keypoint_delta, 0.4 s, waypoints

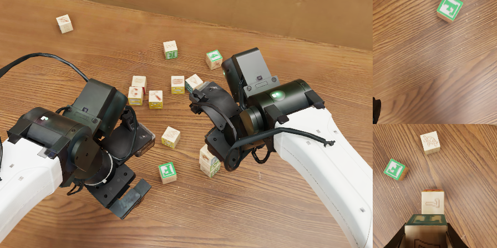R 59 672 349, -30 92 27, 68 0 74, 29. L -118 682 282, 17 97 18, 74 0 -67, 97. Camera 819, 0 87 50, 100 0 0

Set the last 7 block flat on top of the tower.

R491526513507500504492501489 L500500501503499494497500501
